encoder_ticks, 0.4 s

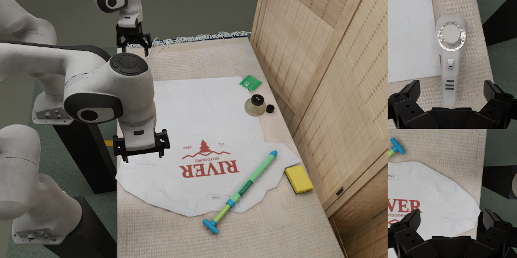R joints 0 -40 0 -154 0 111 45, 323 -246 300, -4 -1 -100, -100 -1 4, 85. L joints 1 -21 23 -158 1 132 82, 325 367 171, -6 -16 -99, -97 26 1, 85. Camera 371 -687 995, 12 59 -80, 98 -19 1
2051,1594,2051,300,2043,3315,2565,85,2065,1804,2310,246,2062,3550,2982,85

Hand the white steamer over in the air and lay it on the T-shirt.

2051,1594,2051,300,2043,3315,2565,85,2051,1857,2337,261,2032,3579,3044,85
